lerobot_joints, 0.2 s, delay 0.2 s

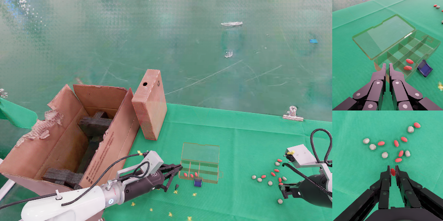R joints 85 -55 -83 68 -113 -50 101, 520 -199 45, 34 17 -92, 42 -91 -1, 10. L joints -46 64 20 -35 64 45 21, 532 140 40, 64 -57 -52, -67 -75 0, 4. Camera 227 28 725, 62 24 -75, 22 -97 -12
{"right_j1.pos": 85.1, "right_j2.pos": -55.4, "right_j3.pos": -82.9, "right_j4.pos": 68.1, "right_j5.pos": -112.8, "right_j6.pos": -50.4, "right_j7.pos": 100.5, "right_grip.pos": 10, "left_j1.pos": -46.2, "left_j2.pos": 64.4, "left_j3.pos": 19.6, "left_j4.pos": -34.6, "left_j5.pos": 64.2, "left_j6.pos": 45.5, "left_j7.pos": 20.9, "left_grip.pos": 5}

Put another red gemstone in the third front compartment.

{"right_j1.pos": 84.9, "right_j2.pos": -57.2, "right_j3.pos": -83.6, "right_j4.pos": 74.0, "right_j5.pos": -118.9, "right_j6.pos": -50.9, "right_j7.pos": 108.4, "right_grip.pos": 0, "left_j1.pos": -46.0, "left_j2.pos": 64.3, "left_j3.pos": 20.2, "left_j4.pos": -34.8, "left_j5.pos": 64.7, "left_j6.pos": 44.9, "left_j7.pos": 20.3, "left_grip.pos": 3}
